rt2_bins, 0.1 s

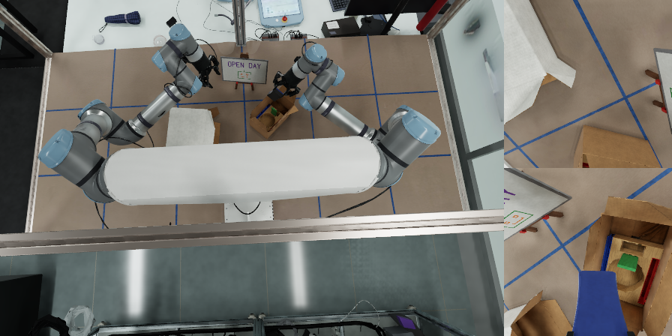R 495 -185 304, -7 45 -89, -57 -75 -33, 50. L 556 127 336, -20 -35 -92, 86 -50 0, 76. Camera -189 -24 1645, 22 0 -98, -6 -100 -1

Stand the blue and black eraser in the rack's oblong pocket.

0 129 128 117 128 128 128 228 128 128 128 128 128 128 33
